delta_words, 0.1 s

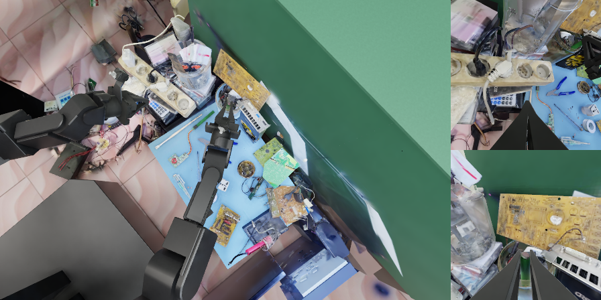R 11 752 259, 22 4 97, 97 6 -22, 11. L -234 736 262, 66 67 35, 67 -31 -67, 0. Camera 933, 0 99 16, 100 0 0

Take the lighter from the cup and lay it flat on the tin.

R right 4 up 13 near 10 tipaway 0 close 11 L right 0 tipaway 0
